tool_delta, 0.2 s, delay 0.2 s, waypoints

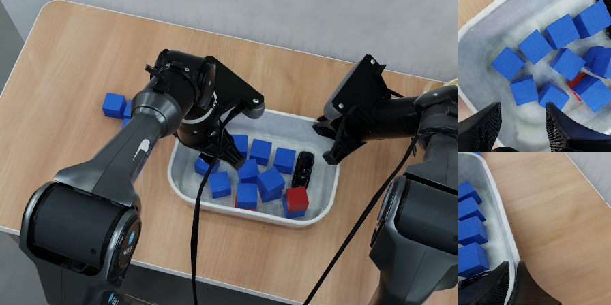R 151 890 472, -60 73 32, 57 11 82, 10. L -37 867 419, 7 100 4, 73 -2 -68, 44. Camera 959, 0 90 43, 100 0 0

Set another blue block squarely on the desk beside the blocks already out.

R500500500500499500495 L519563499498508524501
